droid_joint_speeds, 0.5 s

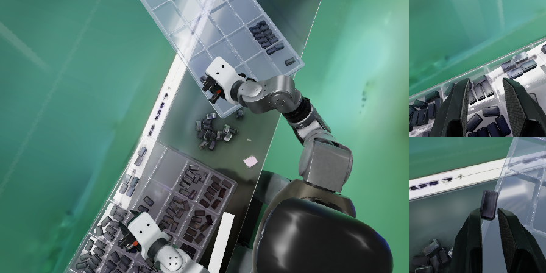R joints -6 -29 -35 -34 66 81 -34, 271 -289 116, 73 -21 -65, -26 -96 1, 14. L joints -18 20 -16 -41 2 70 -8, 326 89 122, 85 -23 -47, -40 -87 -29, 29. Camera 169 2 881, 8 -20 -98, -93 -36 0

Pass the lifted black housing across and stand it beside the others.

[0.22, -0.39, 0.51, -0.09, -0.40, -0.56, 0.65, 1.00, -0.29, 0.17, -0.39, -0.01, 0.01, 0.16, -0.07, 0.66]
